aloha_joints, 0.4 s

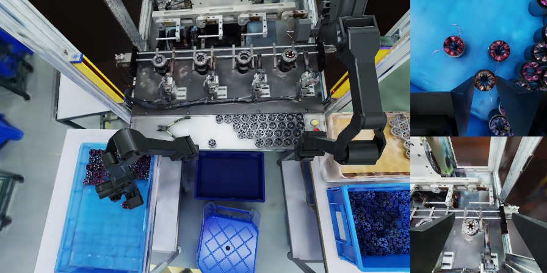R joints 0 69 73 -44 -1 0, 349 -219 416, 76 2 -64, 2 -100 -1, 86. L joints 118 112 38 1 0 0, -149 502 47, -14 27 -95, 88 47 0, 27. Camera -187 64 1022, 28 11 -95, 3 -99 -11
[2.064, 1.949, 0.666, 0.022, 0.000, 0.004, 0.31, 0.007, 1.205, 1.278, -0.772, -0.012, -0.005, 1.00]

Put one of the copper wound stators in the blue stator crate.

[2.064, 1.968, 0.664, 0.042, 0.000, 0.004, 0.52, 0.007, 1.205, 1.278, -0.772, -0.012, -0.005, 1.00]
